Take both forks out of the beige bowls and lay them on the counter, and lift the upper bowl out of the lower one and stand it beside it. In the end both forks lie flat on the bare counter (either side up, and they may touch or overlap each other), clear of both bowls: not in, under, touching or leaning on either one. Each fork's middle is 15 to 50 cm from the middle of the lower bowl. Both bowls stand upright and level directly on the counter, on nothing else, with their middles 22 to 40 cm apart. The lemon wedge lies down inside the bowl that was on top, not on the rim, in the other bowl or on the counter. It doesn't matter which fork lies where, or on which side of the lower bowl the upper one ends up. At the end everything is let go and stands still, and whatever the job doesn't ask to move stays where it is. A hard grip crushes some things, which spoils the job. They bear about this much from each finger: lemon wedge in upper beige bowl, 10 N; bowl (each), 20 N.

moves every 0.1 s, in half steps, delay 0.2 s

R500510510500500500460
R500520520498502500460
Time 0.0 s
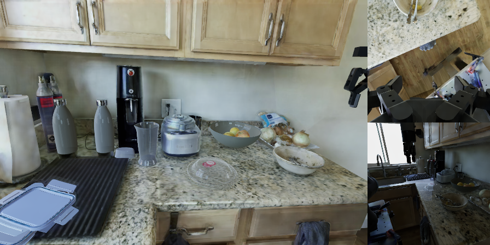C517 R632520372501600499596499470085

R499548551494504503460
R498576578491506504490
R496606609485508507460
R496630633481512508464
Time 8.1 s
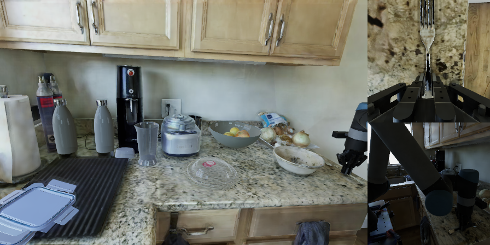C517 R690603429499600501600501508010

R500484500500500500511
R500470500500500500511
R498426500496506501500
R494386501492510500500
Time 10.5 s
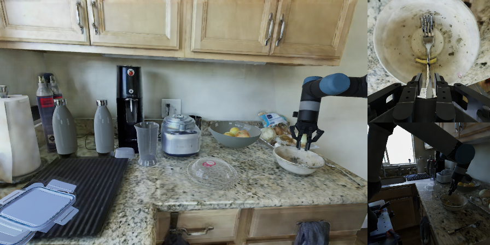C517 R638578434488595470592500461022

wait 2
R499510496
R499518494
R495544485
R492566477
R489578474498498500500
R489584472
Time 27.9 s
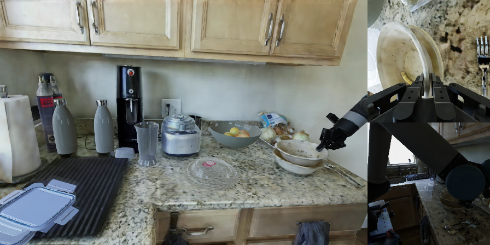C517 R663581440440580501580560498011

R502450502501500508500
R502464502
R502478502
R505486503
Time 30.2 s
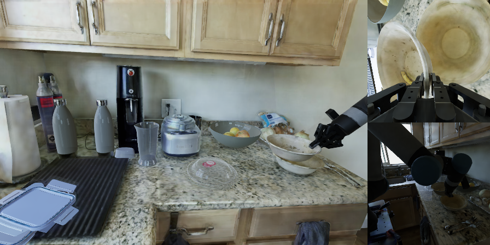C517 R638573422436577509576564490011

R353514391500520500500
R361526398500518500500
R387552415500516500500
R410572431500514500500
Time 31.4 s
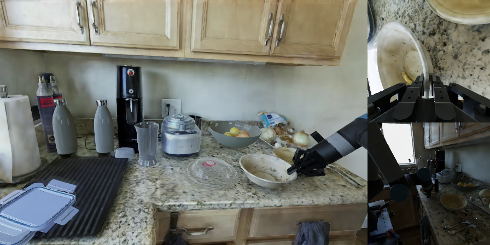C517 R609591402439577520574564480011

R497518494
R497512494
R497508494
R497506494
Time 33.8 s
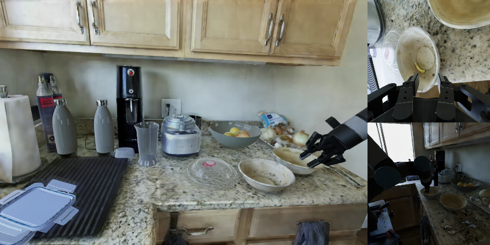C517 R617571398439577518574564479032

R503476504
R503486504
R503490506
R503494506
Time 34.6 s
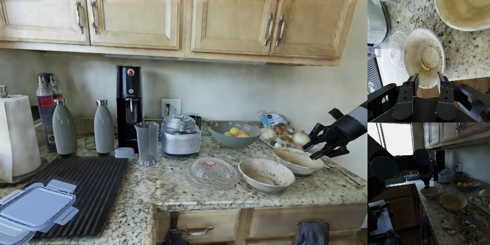C517 R617566398439577519574564479032

hold
hold
hold
hold
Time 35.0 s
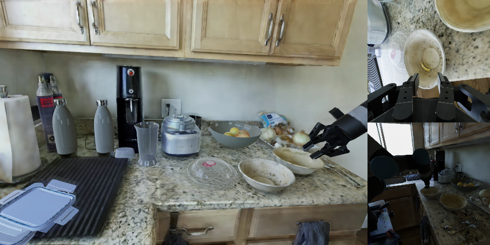C517 R618565398439577519574564479032

hold
hold
hold
hold
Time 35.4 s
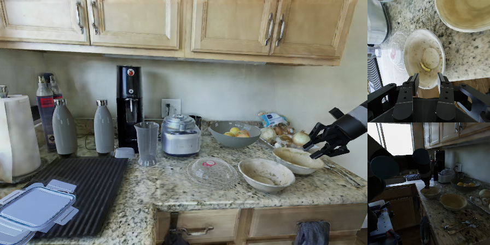C517 R618565398439577519574564479032

hold
hold
hold
hold
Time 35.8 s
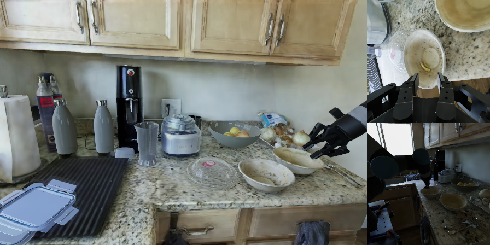C517 R618565398439577519574564479032

done
